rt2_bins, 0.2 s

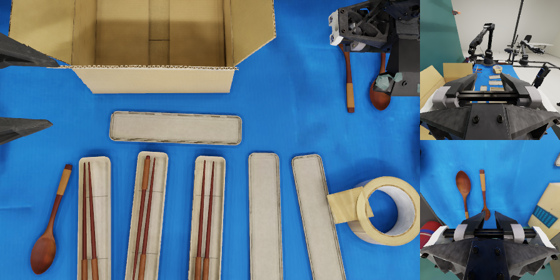R 162 -244 79, 7 11 -99, -3 99 11, 21. L -3 180 298, -1 -100 -1, -100 1 3, 61. Camera -135 12 681, 21 -2 -98, 1 -100 2

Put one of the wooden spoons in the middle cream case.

0 128 128 127 128 128 128 165 128 128 128 128 128 128 0
